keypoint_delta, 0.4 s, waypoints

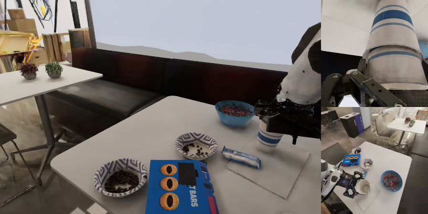R 377 316 601, 20 72 67, -95 -1 30, 83. Camera 445, 0 41 91, 100 1 0

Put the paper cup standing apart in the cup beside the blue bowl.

R492509505498495505507497502
